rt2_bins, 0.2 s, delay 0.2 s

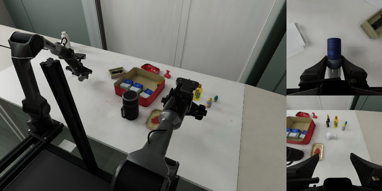R 228 -296 195, 64 0 -76, 0 -100 0, 96. L 373 374 50, 39 8 -92, 20 -98 0, 40. Camera -285 -358 703, 67 32 -67, 43 -90 0

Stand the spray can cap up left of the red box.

0 128 128 128 128 128 128 9 128 128 128 128 128 128 255
